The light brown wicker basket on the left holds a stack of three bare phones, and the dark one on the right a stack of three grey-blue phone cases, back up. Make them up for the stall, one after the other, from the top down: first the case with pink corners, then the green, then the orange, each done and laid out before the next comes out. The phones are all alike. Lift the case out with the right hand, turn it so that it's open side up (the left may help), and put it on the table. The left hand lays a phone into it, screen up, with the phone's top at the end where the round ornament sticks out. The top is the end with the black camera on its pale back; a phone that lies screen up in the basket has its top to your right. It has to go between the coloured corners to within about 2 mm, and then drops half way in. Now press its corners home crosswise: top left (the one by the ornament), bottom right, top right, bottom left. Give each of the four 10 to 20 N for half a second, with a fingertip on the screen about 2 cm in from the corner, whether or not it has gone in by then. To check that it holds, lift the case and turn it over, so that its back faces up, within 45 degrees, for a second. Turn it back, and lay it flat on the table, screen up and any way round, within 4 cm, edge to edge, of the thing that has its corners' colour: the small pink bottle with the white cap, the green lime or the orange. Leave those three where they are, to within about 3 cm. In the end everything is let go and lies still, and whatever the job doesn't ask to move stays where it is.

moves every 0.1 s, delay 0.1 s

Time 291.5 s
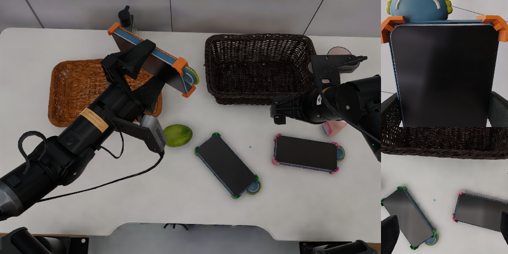C570 R557669323490595531599508508099 L487633331563505578515597483079

L498540505487499510490
L496543503486498510490
L494545502485498511490
L494539502487498509490
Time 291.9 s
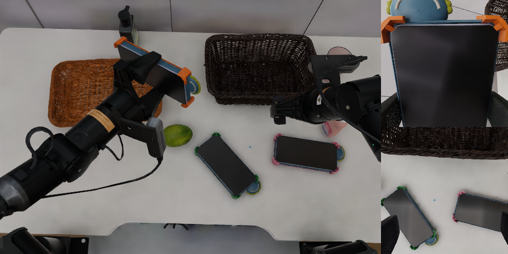C570 R557669323490595531599508508099 L487646332560523577503595469079

L492541500486499510490
L491543498485498511490
L491538498487498509490
L490540495486499510490
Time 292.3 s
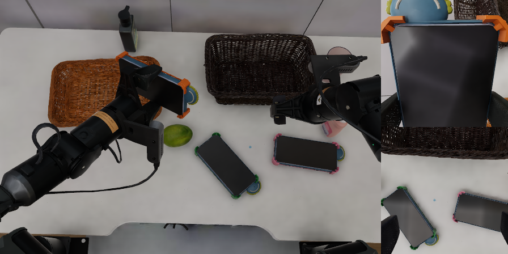C570 R557669323490595531599508508099 L485659331556541572493589455079

L488542494485498510490
L488537494487498509490
L486539492486499511490
L485541489484499512490
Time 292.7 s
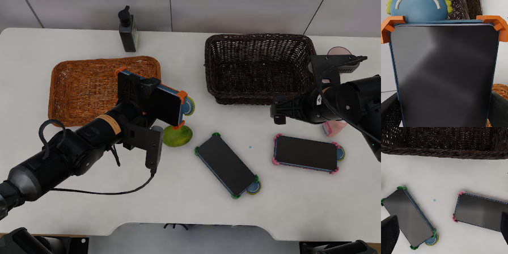C570 R557669323490595531599508508099 L482669329550556566485581443079

L486536490486499510490
L484536487485498510490
L482537485484498511490
L484532487486498509490
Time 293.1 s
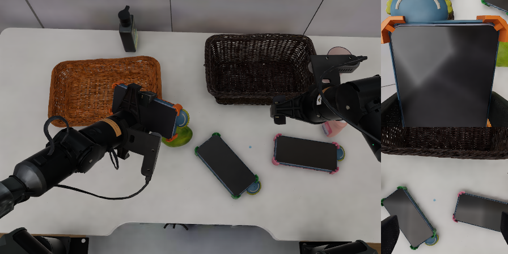C570 R557669323490595531599508508099 L478680325542571557477569431079

L482533484485499511490
L480535481484499512490
L482529483486499510490
L480529481485498511490
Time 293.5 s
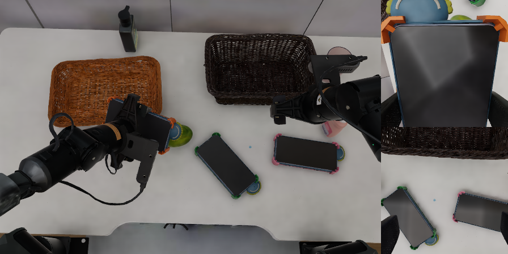C570 R557669323490595531599508508099 L474689320533583545470555422079

L477531477483498512490
L480526481486498510490
L477526477484498511490
L474527473482498512490
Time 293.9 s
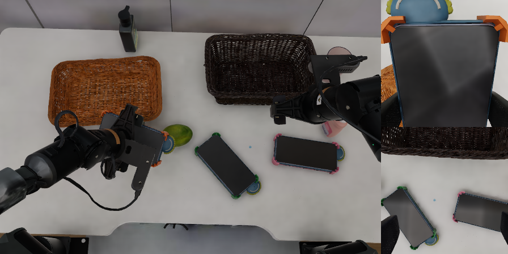C570 R557669323490595531599508508099 L469696315524591534467541415080

L478522477485499510490
L476521473483499512490
L474522469481499513490
L478518474485499511490
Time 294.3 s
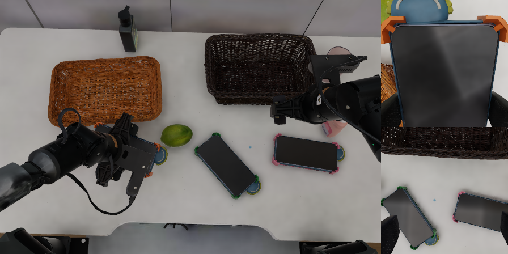C570 R557669323490595531599508508099 L463701309514597520464524410080

L478520474485499510490
L477524473484498511490
L478533475485498510490
L480537477487499509490
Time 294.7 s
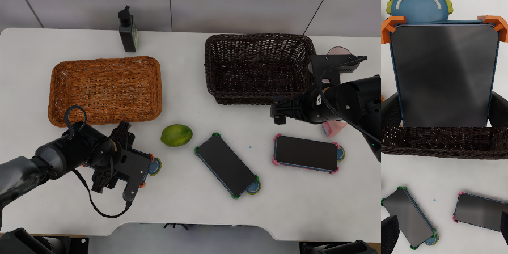C570 R557669323490595531599508508099 L459707303506599508464510407080

L483533481490499507490
L487528487494499505490
L490524491496500503490
L491522491496500503490
